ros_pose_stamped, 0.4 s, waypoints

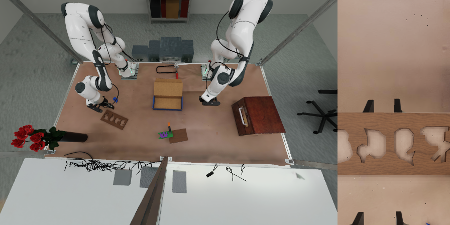R 519 -544 168, 1 0 -100, -39 -92 -1, 39. L 483 336 241, 0 1 -100, -1 -100 -1, 26. Camera 854 35 1063, -31 -2 -95, -2 100 -1
right_pose: {position: {x: 0.5194, y: -0.5437, z: 0.1675}, orientation: {x: -0.980, y: 0.199, z: -0.006, w: 0.003}}
right_gripper: {position: 0.0389}
left_pose: {position: {x: 0.4831, y: 0.3362, z: 0.2405}, orientation: {x: -1.000, y: 0.004, z: 0.000, w: 0.004}}
left_gripper: {position: 0.0256}

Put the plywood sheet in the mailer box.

right_pose: {position: {x: 0.5380, y: -0.5625, z: 0.1588}, orientation: {x: -0.979, y: 0.202, z: 0.002, w: 0.002}}
right_gripper: {position: 0.0380}
left_pose: {position: {x: 0.4831, y: 0.3363, z: 0.2408}, orientation: {x: -1.000, y: 0.004, z: 0.000, w: 0.005}}
left_gripper: {position: 0.0261}
